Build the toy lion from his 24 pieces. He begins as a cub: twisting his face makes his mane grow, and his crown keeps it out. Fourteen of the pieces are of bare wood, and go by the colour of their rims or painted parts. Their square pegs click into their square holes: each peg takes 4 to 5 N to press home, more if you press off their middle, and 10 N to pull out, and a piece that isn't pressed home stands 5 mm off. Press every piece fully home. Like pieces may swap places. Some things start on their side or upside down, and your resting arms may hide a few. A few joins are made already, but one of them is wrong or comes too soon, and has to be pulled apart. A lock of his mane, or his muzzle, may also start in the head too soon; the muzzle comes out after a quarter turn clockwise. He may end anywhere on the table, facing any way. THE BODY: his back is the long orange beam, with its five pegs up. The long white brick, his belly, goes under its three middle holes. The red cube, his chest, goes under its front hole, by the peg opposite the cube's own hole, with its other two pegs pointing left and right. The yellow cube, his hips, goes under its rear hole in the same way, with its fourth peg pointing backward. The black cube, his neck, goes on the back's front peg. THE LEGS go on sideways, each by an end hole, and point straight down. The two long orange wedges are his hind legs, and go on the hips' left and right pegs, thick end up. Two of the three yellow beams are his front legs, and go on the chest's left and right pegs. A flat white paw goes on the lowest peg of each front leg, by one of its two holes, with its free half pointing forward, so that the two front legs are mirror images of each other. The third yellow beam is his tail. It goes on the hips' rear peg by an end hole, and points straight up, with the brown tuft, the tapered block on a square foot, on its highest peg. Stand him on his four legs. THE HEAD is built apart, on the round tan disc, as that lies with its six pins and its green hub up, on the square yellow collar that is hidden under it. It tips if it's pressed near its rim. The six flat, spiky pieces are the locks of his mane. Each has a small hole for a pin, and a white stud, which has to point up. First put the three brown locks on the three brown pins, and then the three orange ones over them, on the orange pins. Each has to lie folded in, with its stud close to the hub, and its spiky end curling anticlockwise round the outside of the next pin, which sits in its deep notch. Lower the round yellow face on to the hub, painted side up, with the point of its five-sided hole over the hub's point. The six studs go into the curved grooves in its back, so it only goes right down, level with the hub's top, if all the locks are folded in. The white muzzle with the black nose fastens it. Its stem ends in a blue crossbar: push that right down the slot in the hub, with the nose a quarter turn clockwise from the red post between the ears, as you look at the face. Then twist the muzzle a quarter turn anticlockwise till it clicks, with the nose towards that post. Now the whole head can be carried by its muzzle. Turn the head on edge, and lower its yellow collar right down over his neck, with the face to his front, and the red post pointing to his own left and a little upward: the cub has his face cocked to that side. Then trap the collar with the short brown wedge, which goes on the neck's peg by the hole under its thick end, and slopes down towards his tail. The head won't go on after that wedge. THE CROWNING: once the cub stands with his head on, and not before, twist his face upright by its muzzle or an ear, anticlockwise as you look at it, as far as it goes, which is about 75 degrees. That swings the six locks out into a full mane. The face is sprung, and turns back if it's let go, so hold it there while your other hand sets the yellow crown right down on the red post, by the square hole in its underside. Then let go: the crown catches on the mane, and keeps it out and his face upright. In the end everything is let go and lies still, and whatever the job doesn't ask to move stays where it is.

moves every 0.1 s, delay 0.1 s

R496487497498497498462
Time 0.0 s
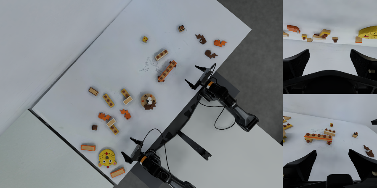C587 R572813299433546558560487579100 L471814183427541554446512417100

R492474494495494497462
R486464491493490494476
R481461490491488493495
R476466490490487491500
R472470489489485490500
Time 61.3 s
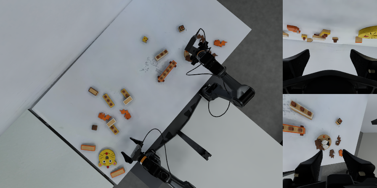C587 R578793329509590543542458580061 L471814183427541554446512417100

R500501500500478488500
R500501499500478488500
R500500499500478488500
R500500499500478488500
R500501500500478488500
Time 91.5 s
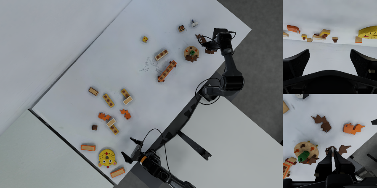C587 R605818340502600498600498497006 L471814183427541554446512417100

R491484502503476499495
R491485502503476499495
R491485502502476499495
R491485501502475499495
R491485501503475499495
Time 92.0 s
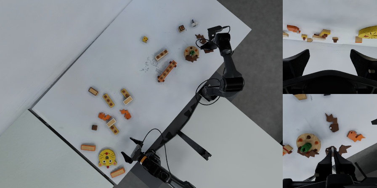C587 R602814340503600500596497529006 L471814183427541554446512417100

R491486501503475499495
R491487500503476499495
R490487500503476499495
R490488500503476499495
R490488500503476499495
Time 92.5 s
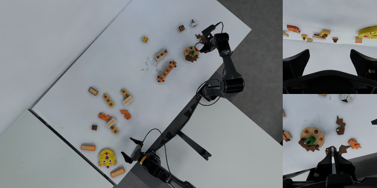C587 R598812339504600502581496558006 L471814183427541554446512417100

R491488500502476499495
R491487500502476498495
R491487499503475498495
R490488499503475499495
R491488499503475499495
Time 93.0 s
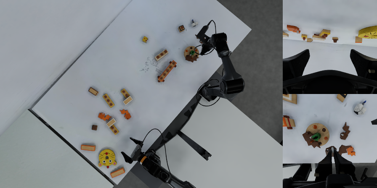C587 R595810337505600505558494581006 L471814183427541554446512417100

R491488499503476499495
R490488498503476499495
R490488498503476499495
R490488498503476499495
R491489498503476499495
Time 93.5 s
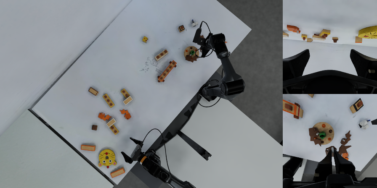C587 R592809336504600508529491595006 L471814183427541554446512417100

R491495495500478499495
R492499494498481499495
R494500494498487500495
R495503495497492500495
R496505494496495500495
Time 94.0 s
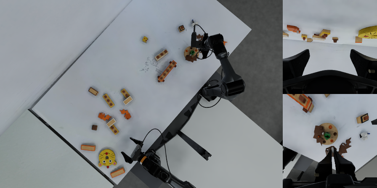C587 R590808335504600509504491600006 L471814183427541554446512417100

R497507494496496500495
R497508493495497500495
R497508493495497500495
R496508493496497501495
R497506494497497501495
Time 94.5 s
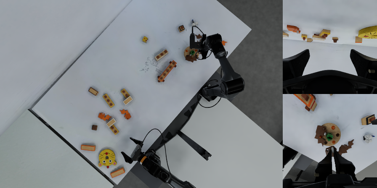C587 R590811333505600505500495600006 L471814183427541554446512417100

R497503496498498501495
R497501497
R497500498
R497500498
R497500498
R497500498
R497500498
R498500498
R498499499
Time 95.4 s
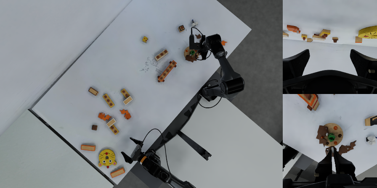C587 R589812332504600503499497600006 L471814183427541554446512417100

hold
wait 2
R499501500499499501495
R498503500
R498504500499497500495
R498505499
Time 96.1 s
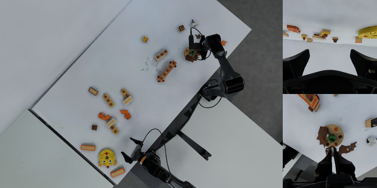C587 R589813332503600502497498600006 L471814183427541554446512417100

R498506499500497500495
R498507499500497500495
R498507500500497500495
R498506500500497500495
R498505501
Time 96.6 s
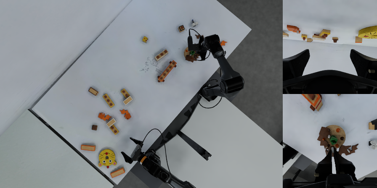C587 R588815331504600500493500600006 L471814183427541554446512417100

R499504501
R499503501
R500503501
R500502500
hold
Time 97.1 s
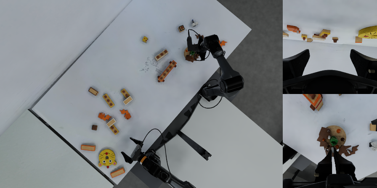C587 R588816331504600500492500600006 L471814183427541554446512417100

hold
hold
hold
R500501502
R500501502
R500501502
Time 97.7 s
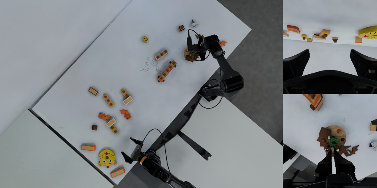C587 R588817331504600501492500600006 L471814183427541554446512417100

R499501502
hold
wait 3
R500500501
R500501501
R500502502
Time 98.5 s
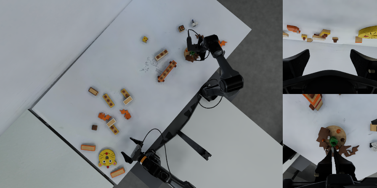C587 R588817331504600500492500600006 L471814183427541554446512417100

R500502501
R501503500
R501503500
R501503499
R501503499
